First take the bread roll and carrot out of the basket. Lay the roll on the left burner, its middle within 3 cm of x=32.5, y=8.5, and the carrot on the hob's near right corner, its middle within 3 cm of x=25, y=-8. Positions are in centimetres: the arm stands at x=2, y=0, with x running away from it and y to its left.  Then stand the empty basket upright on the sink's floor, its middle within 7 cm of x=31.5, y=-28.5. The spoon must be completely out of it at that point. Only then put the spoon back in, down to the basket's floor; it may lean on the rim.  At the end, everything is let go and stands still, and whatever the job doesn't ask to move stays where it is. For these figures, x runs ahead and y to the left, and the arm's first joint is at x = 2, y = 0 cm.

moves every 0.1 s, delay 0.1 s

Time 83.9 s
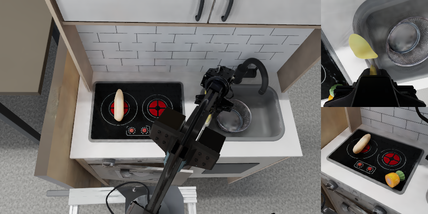C565 R547669325503599490404506527018

R546519510530515489490
R539533505525514491490
R522536500512508496490
R511533495501503500490
R507521499
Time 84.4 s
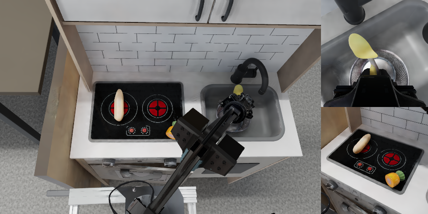C565 R565680331520593531412503548018

R505514500
R505505501501501500514
R504499502501501500514
R504496502501501500510
R503496502
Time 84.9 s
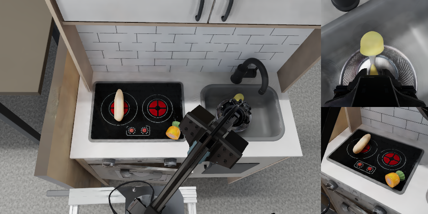C565 R565687330519593530412502548029

R503496502
R503496502
R503496501
R503497501
R501498501
R500498501
